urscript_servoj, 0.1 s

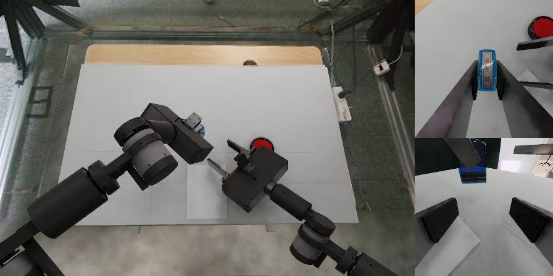R joints 120 -88 29 57 -13 -3 -137, 532 -47 31, 66 67 -34, 70 -71 -2, 70. L joints -133 -109 142 -54 -18 63 -10, 574 24 76, 38 -36 -85, -69 -72 0, 19. Camera 251 28 784, 40 -4 -92, -2 -100 4
servoj([2.0905, -1.5289, 0.5131, 0.9871, -0.2303, -0.0577, -2.3898]) # right
rq_move(47) # right
servoj([-2.3218, -1.8987, 2.4817, -0.9409, -0.3134, 1.1046, -0.1720]) # left
rq_move(199) # left

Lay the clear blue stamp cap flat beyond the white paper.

servoj([2.0952, -1.5259, 0.4999, 1.0059, -0.2245, -0.0870, -2.3800]) # right
rq_move(53) # right
servoj([-2.3429, -1.9785, 2.4966, -0.8394, -0.2935, 1.0598, -0.1910]) # left
rq_move(255) # left
